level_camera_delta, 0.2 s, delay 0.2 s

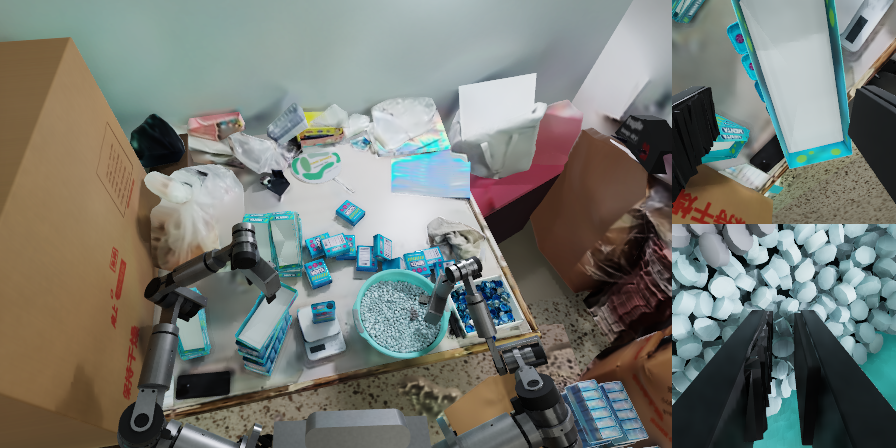R 339 1310 535, -1 100 1, 40 -1 92, 11. L -198 1059 504, 0 100 0, 73 0 -68, 72. Camera 1398, 1 82 57, 100 -1 0

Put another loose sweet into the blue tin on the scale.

R501488499499500500491 L500500500
